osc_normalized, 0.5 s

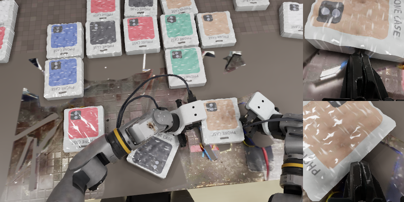R 318 -261 20, 34 48 -81, 80 -60 -2, 0. L 302 -137 16, 20 -73 -66, -96 -27 2, 0. Camera 101 -14 680, 37 2 -93, 4 -100 0

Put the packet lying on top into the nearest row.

[-0.083, 0.100, 0.189, 0.144, -0.144, -0.441, 1.00, -0.006, 0.102, 0.251, 0.000, 0.000, 0.000, 1.00]
